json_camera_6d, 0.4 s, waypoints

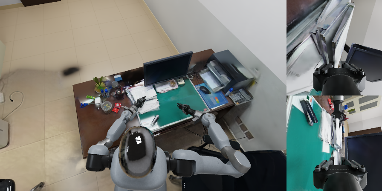R 311 85 1337, -63 -37 69, -14 -81 -56, 22. L 22 20 1477, 55 -54 64, -14 -81 -57, 21. Camera 1357, 0 -52 -86
{"right": {"position": [0.311, 0.085, 1.337], "rotation": [-0.765, 0.451, -0.460, -0.141, -0.814, -0.564], "gripper": 0.022}, "left": {"position": [0.022, 0.020, 1.477], "rotation": [-0.823, -0.229, 0.520, -0.136, -0.810, -0.571], "gripper": 0.021}}

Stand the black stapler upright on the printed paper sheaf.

{"right": {"position": [0.311, 0.085, 1.337], "rotation": [-0.765, 0.451, -0.460, -0.141, -0.814, -0.564], "gripper": 0.022}, "left": {"position": [0.036, 0.047, 1.449], "rotation": [-0.819, -0.220, 0.531, -0.144, -0.816, -0.560], "gripper": 0.022}}
